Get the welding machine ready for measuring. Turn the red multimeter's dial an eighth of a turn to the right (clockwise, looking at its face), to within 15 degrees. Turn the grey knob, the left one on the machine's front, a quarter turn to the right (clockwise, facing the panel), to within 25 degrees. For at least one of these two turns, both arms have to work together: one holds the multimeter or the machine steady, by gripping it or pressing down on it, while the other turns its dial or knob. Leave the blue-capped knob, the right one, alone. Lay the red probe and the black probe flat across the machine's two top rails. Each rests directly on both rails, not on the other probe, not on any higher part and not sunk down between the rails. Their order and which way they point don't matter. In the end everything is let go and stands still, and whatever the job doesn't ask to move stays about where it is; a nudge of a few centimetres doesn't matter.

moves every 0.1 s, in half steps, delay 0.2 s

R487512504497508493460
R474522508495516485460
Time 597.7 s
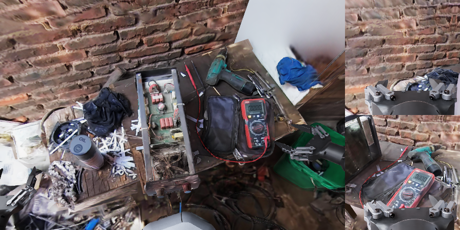C564 R586667315446557562576501565090e628632179 L395657285495521598600501505090e430671133

R456530508492522478467e519436507
R451536514490526476486e541364532
R457550511485526471500
R467552512483526471500
R476542512486520477500e543420613
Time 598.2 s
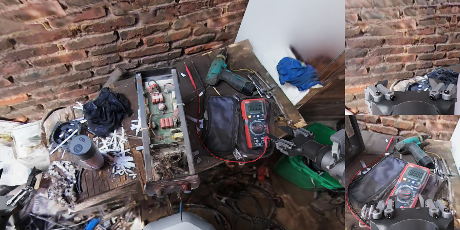C564 R582673320470567567588492548048e632620182 L395657285495521598600501505090e430671133

R484534511489514482500e529458599
R491518506495506491500
R492504501
hold
hold
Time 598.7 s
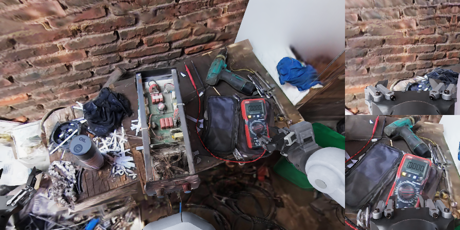C564 R579682323490576564592482536047e640604203 L395657285495521598600501505090e430671133

hold
R500504502
R499506504
R499508506
R501508506
R501510506
R501510506
R501510506500502500500
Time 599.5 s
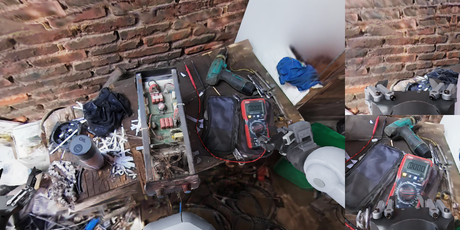C564 R579683324490576564591482536047e640604204 L395657285495521598600501505090e430671133

R501506504
R499508504
R499510506
R499510506
R501510506
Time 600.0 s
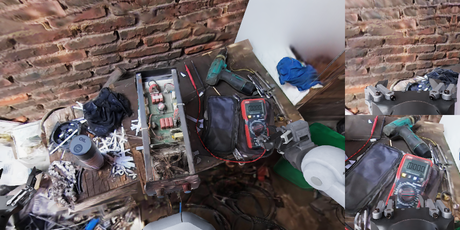C564 R579684325490576565592482535047e641605206 L395657285495521598600501505090e430671133

R501508504
R501508504e502510502
R499508504e501512504
R499506508
R501506508
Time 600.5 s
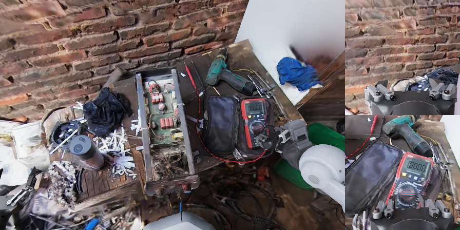C564 R579686326490576564592482535047e641605208 L395657285495521598600501505090e430671133

R501506508
R501506506
R500500500
R500500500
hold
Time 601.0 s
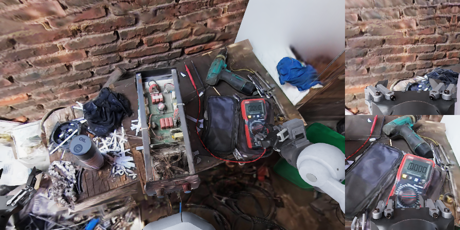C564 R578687328490575565592482536047e641606210 L395657285495521598600501505090e430671133

hold
hold
R500500502500500500478
R500500500500500500478
R502500500500500500485
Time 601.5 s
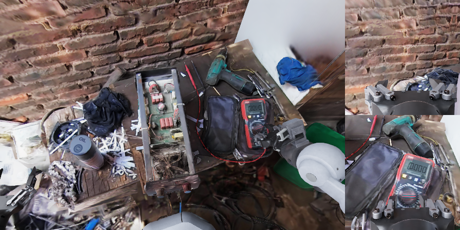C564 R578687328490576565592482535044e641606210 L395657285495521598600501505090e430671133

R498502498500500502493
R498502498500500502493
R498502498500500500493
hold
hold
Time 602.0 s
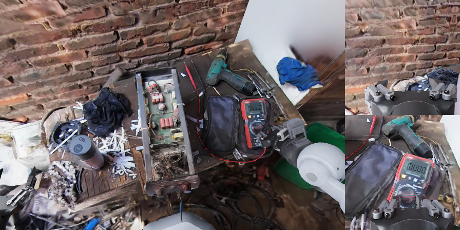C564 R578687328490575565592482535033e641606210 L395657285495521598600501505090e430671133

R498502498501516504490
R498502498505534507490
R497502495505540509490
R495502495505540509490
R495502495505540509490
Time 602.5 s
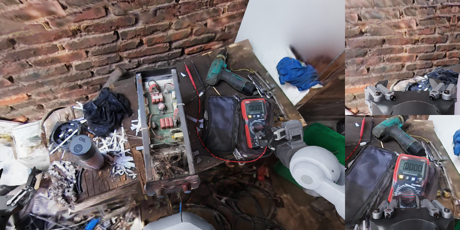C564 R579686328499574568597484519033e642608214 L395657285495521598600501505090e430671133

R494502497505538509490e502522567
R494502497505538509490e499520577
R492502497505540509490
R492502497505540509490
R492502497505540509490
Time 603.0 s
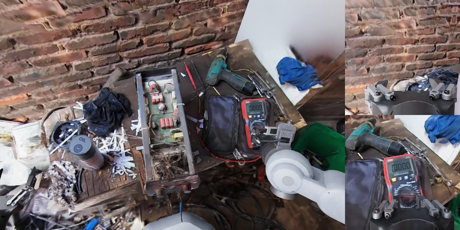C564 R580686328519571568598492481033e642611230 L395657285495521598600501505090e430671133

R494502499503522505490
R494502501
hold
hold
hold
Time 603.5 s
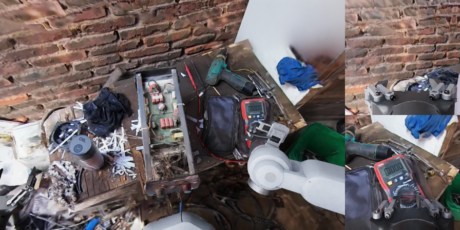C564 R581686328531570564592497460033e640611245 L395657285495521598600501505090e430671133

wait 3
R496502499500500502514 L522494490505510509460
R496502499500500502510 L544490481511520516460
R495468505500498500507 L562490468514528523465
R494434511 L573488464515532529484e527454450
R463412528498478500500 L576490461517532531494e524458457
R433412535492458499500 L580490461517534529500
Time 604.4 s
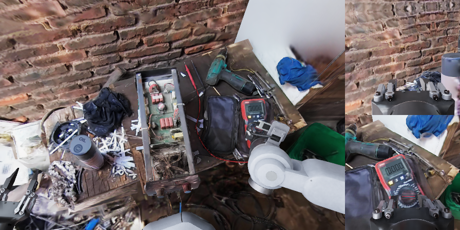C564 R580684327530571563592496461042e640612246 L406653281509512599598515489048e434666127

R422412541492452499500 L578490461517534529500
R419412545494452501500 L576486463517534531500
R419414543492452501500 L576486463517534531500
R421414543492454499500 L576486463517534529500
R417412544492454499500 L580486463519536530500
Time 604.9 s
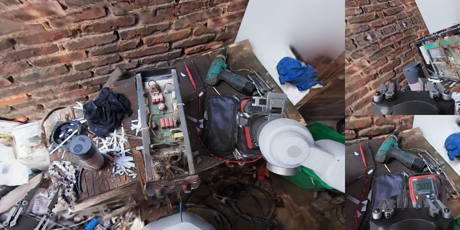C564 R561665334506578563600493499042e638610250 L427650270539502592582545465045e438660121

R413410544492456499500 L582486464519536532500
R390442525496464501500 L585486466519534532500
R407474510496470501500e456334508 L552488481511520518500
R505468517494486497500e453252400 L517494495503506505500
R509434532493480495500e373166356 L539492487508516514500e499524516
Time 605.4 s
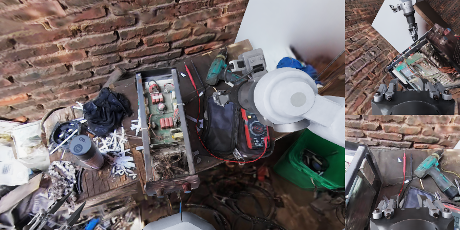C564 R534648340483582555593494537042e629595263 L447648260564502577554570453045e435659121

R492414533491468494500e306154344 L575492479516530527500e484536532
R486400536491458492500e255188347 L589488481521536532500
R478404520489452492500e270268378 L587494489521538530500
R463410502487442492500e299338418 L585498493521538532500e438540562
R439432475485436491500e341398460 L579504500521538532500e431544579
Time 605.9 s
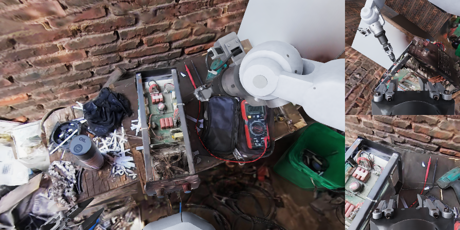C564 R519644340471585543580497560042e609552254 L460647256577508563530583453045e430664127

R417458451483432491500e375440496 L578504508523538530500
R438490461489456492500e410464506 L574514515521538530500
R472518487497486495500 L573518521519538530500
R496518497 L559516523516532525500
R500510498e457484488 L547512519513524519500
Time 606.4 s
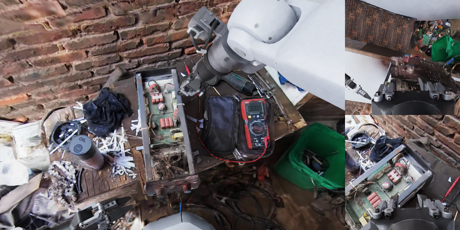C564 R505635334462590522551501586042e582532248 L478651257590523538491593465045e411671147

Re458484484 L527506511506512509500
R506500501 L510500502
hold
hold
hold
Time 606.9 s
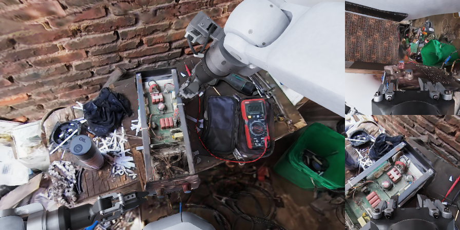C564 R505637334462590522551501586042e576530247 L485653260591530527476594474045e401673163

hold
R496504497500498500483 L514506502
R495508493500498500483 L530510503
R497512493500500500488e471490491 L546510504
R497512495e465490490 L552510507
R504510499 L543508508
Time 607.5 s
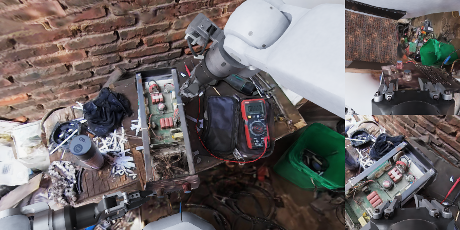C564 R505638333462590522550501586027e575530246 L488655261591532528476593473045e403675164

R502506498 L532504504
L516500503
L508496499
L504496501
hold
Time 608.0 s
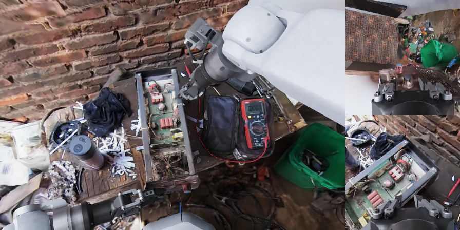C564 R505640332462590522551501586026e572529245 L496657263591531527476593474045e407679168

hold
R500504500
R500512500
R500518500
R500518498
R500512500
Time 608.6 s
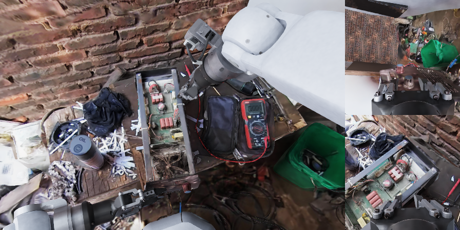C564 R505641333462590522551500586026e571529246 L496657263591531527476594474045e407680168

R502512498
R503512496
R503512494
R503512494
R503512494
R503514494
R503514494
R505514495
R505514495
R505514493
R505514493
R505514493
R505514493
R505514493 L500500500500500500466
R505516493 L500500500500500500466
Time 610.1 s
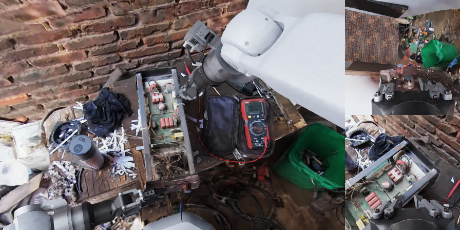C564 R504641333461589523551500586026e571529246 L496657263591531527476594474045e407680168

R505516493 L500500500500500500475
R505514493 L500500500500500500489
R505514493 L500500500499502508489
R505516493 L498502500497504518489
R503516492 L498504498497508530490e415446576
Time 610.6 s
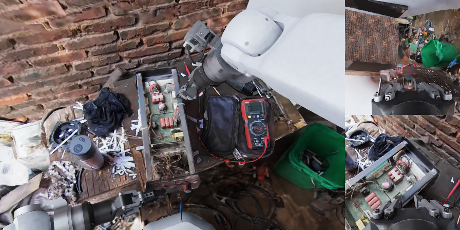C564 R504641334461589523551500586026e571529246 L496657263591532527475593474022e405678170

R503516492 L498504498495508538490e401426600
R504514491 L496504497495510540490
R504514491 L496504497495510540490
R505514493 L498502500495512540490e450420631
R505514493 L498500500495512540490e460410633
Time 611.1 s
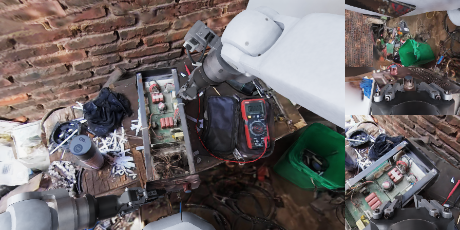C564 R504641333461589523551500586026e571529246 L495657263580556520450582471022e389667191

R505514493 L498502500495510540490
R505516493 L498502500495510538490
R505516493 L498500500495510538490e485370609
R505516493 L498500500495510540490e483338597
R506516491 L496502499495510540490
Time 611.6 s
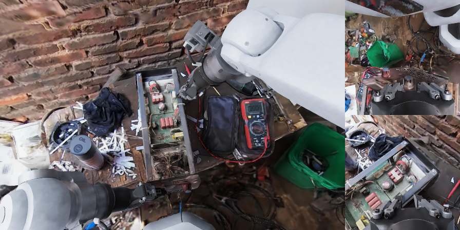C564 R504641334461589523551500586026e571529246 L494657262558581510423558473022e384647224

R506514491 L496502499495512540490
R504516491 L496502499493512539490e533336569
R506516491 L496500499493510539490e546334559
R506516491 L498500500495508540490
R504516491 L498500500495508540490
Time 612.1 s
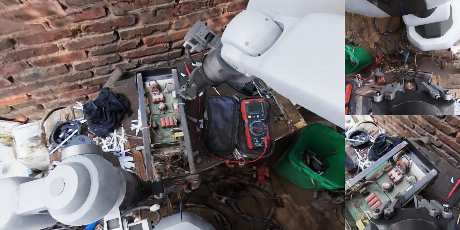C564 R504641334461589523551500586026e571529246 L492657262528596502406527479022e388608244

R504516491 L498500500493508537490e586358529
R504516491 L498500500493508537490e595362517
R504516491 L498500500493508537490
R504516491 L498500500493510537490
R506516491 L500500500495508530490e601406493
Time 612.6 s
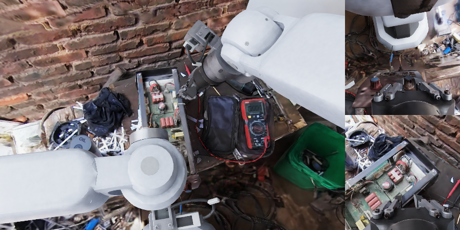C564 R504641334461589523551500586026e571529246 L491656262494600496401493485022e407574253

R506516491 L500500500496504524490e584424486
R506516491 L502498500498502512490
R506516491
R505516493
R506516491
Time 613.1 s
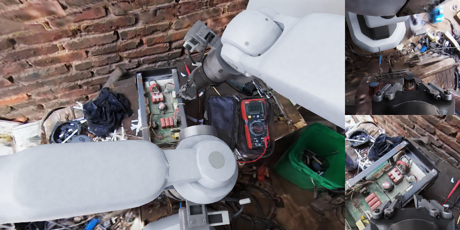C564 R504641334461589523551500586026e571529246 L491655263473596494404473491022e427557253

R506516491
R506516491
R504516491
R504516491
R521488498 L502500500500500498519
R538460503 L502500500500500498519
R565452548498514500500 L504482501500500500515e516460468
R576460587502528502500 L506462499e524444457
R575504605502540500500e473504536 L495444505504498499500
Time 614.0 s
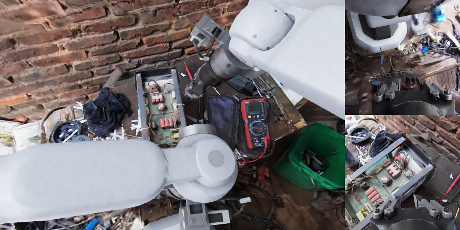C564 R509638334462590521552501586026e573529246 L492655262475596493404474491037e426556252

R562536608502546500500e456508553 L486440501503496494500
R541572599500540498500 L480454498505494485500e444474435
R524590592500536500500 L476470496506494477500e429478420
R504604580498530500500 L459482493506494475500
R499608575498528500500 L455488490505494474500
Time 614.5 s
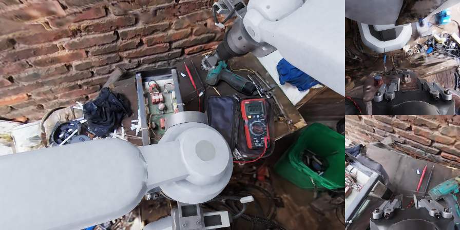C564 R523643360471589535578501563026e568533257 L491643262483598494402483489039e421548240

R491610572498528500500e493562598 L453494488503492474500e405520414
R487612571500528500500e509574597 L454496486503492474500e411524405
R482612568500528502500 L448494487505492474500
R480612566500526502500 L451494487505494474500
R481612560500514500500e511596585 L454494486505492472500
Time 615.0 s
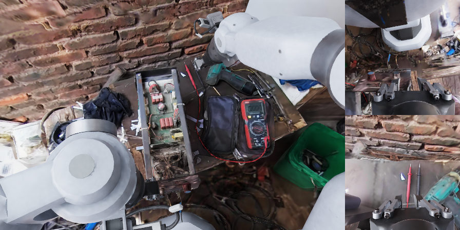C564 R523670380481589541592501540026e562547280 L482641259508600498402508483039e398553219

R482612554e534606581 L454496484505492472500e425576406
R486580536 L462500487502494478500e449562422
R488546522 L471500491500496486500
R494514513e520528514 L484500497501498494500
R495506505e523518508 L492502499
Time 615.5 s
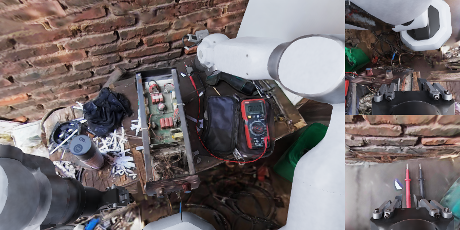C564 R520695392485589543595501531026e562566297 L472639256531595502407530478039e380569199

L494504499
L494504499
L494502499
L496502499
L496502499
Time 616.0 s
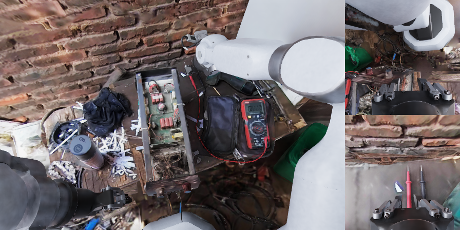C564 R519696393485589543595501531026e565569299 L471639256532595503408532478039e378572196

L496504499
L496504499
L496502499
L496502501
L496502501
L496502499
L496502499
L496502501
L496502501
L496502499
L496502499
L496502499
L496502501
L496502501
L496502499
L496502499
L496502499
L496502499
R500502502 L496502499
R500506502
R500508502e525518506
R498508502500498500500e531524508
R495508503
R493506503
R497506504
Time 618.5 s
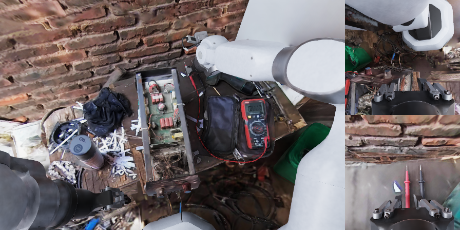C564 R520697394485589543595501532026e569572300 L471639256532595503408532478039e378572196

R497508504e517518505
R495508503e521522506
R495508503
R495506503
R497508504
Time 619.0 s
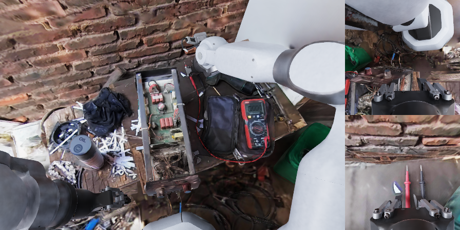C564 R520699395485589543595501532026e571576301 L471639256532595503408532478039e378572196

R495508503
R495506503e509514504
R493504503e513516504
R496508501
R496508501
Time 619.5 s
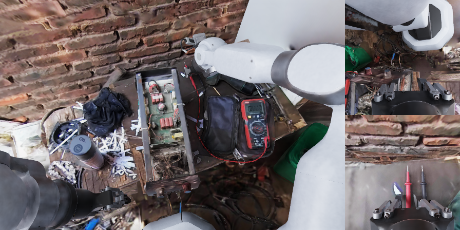C564 R519701395485589543595501532026e572578302 L471639256532595503408532478039e378572196

R500500500
R500500500
hold
hold
hold
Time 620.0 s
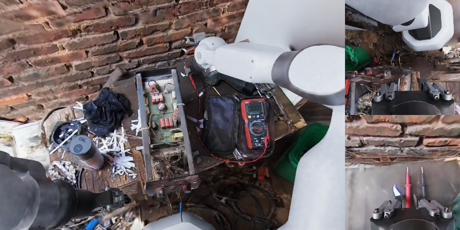C564 R519701396484589543595501532026e572579302 L471639256532595503408532478039e378572196

hold
hold
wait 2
R500500500502500500475
R500500500500500500475
R500500498500500500485
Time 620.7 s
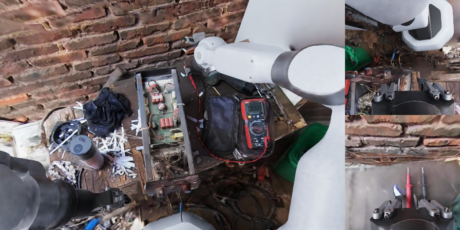C564 R519701396484589543595501532021e572579302 L471639256532595503408532478039e378572196

R502500500500500500492
R500500500500500500492
R502500500500500500492
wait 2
R501464494
R500430488
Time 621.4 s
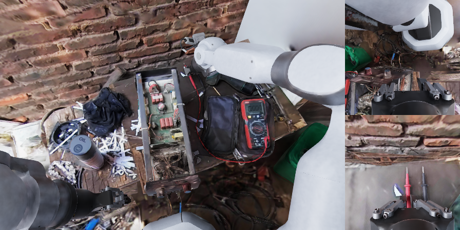C564 R519701396484589543595501532009e573578302 L471639256532595503408532478039e378572196

R498388477502496502492
R501374462502488502492
R510372445502474500492e570434435
R514382431502464500492e576440428
R516386424500460502492
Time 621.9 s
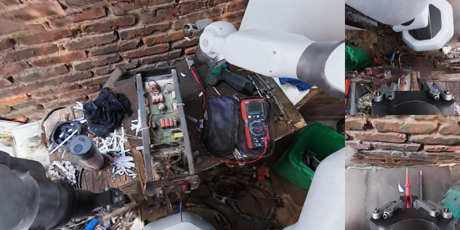C564 R520680389482589542592501539009e579567293 L471639256532595503408532478039e378572196

R518388420500460500492
R522388421502462500492
R524390419502460498492
R516398411502458500492e516442407
R505404405502458500492e518454412
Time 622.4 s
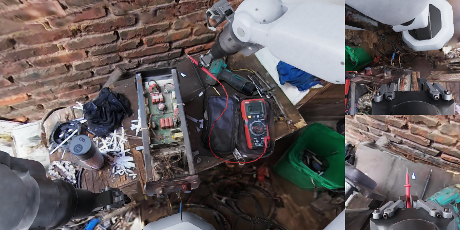C564 R523653369468589532572501569009e591550273 L471639256532595503408532478039e378572196

R489422392502456498492
R475434386502454500492
R459456377500452502492
R450470379500454500492e490472439
R439488375500456500492e475468445
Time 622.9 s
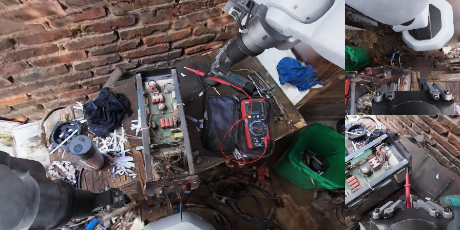C564 R521633341458589517539501592009e596541254 L471639256532595503408532478039e378572196

R440500380502458498492
R436506377500458500492
R433506374500458500492
R430518388500462498492e478486484
R431532398500466498492e470484499
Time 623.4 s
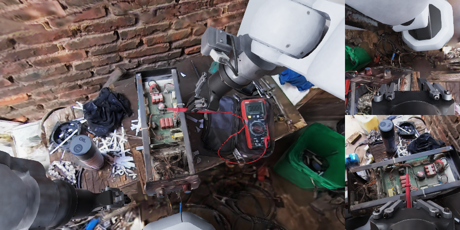C564 R506632310454589500502501600009e594536244 L471639256532595503408532478039e378572196

R446538438500480500492
R463540469500492500492
R481524491
R493508493
hold
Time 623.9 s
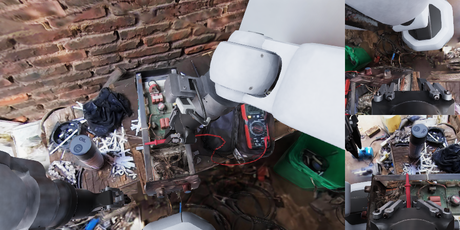C564 R494639294456589492484500599009e589534245 L471639256532595503408532478039e378572196

hold
R498506498
R500512498
R502516498
R502518500
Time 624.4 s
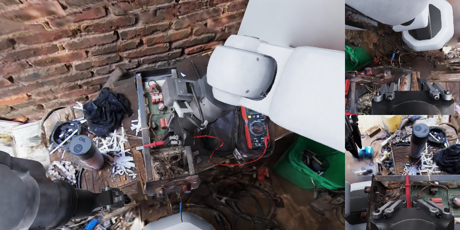C564 R493640293456589492483500599009e588534245 L471639256532595503408532478039e378572196

R502516500
R502512498
R502506500
hold
hold
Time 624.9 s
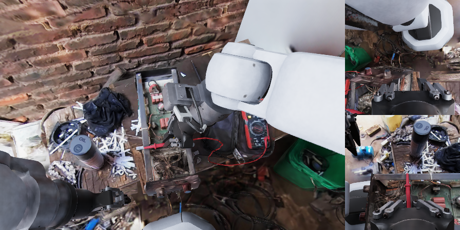C564 R493643293456589492483500599009e588535247 L471639256532595503408532478039e378572196

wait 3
R502502500500502500517
R502502500500502500517
R500500498498500500515
R498496500500500500505
R498496500
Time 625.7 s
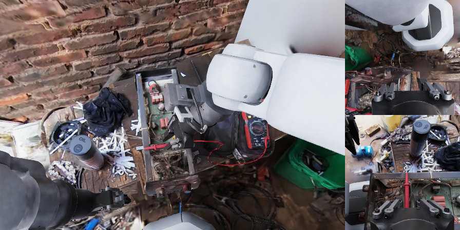C564 R493644293456589492483500599023e588535247 L471639256532595503408532478039e378572196

hold
R498496500
R498496500
R498496500
R513466506
R530438513
R546440559504518501500
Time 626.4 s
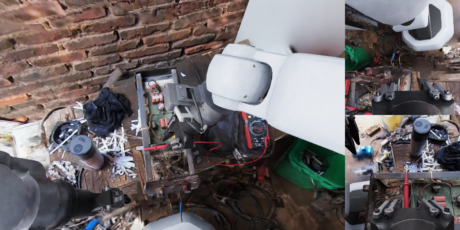C564 R494643293456590492483501599025e589535247 L471639256532595503408532478039e378572196

R559460592504536501500
R566480609504544499500
R563488615506544499500
R561496614506544499500
R561500614504544499500e463486512
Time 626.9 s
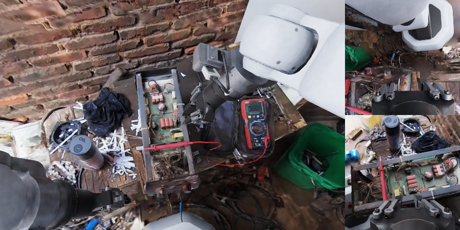C564 R508635311457590504507499600025e592535243 L471639256532595503408532478039e378572196

R557512616504546499500e449484522
R556522620505546497500
R545540614504548499500
R535550614505548497500e435500560
R523568602503546496500e417502567
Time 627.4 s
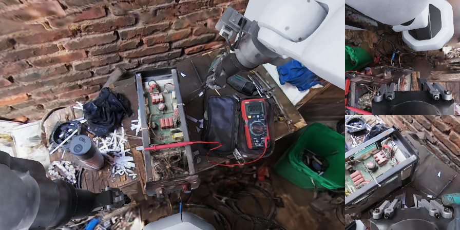C564 R522639342464590524546494589025e584534249 L471639256532595503408532478039e378572196

R517576600505546497500
R508588591503544496500
R501592587503540496500
R491594586505538497500
R493594586504538499500
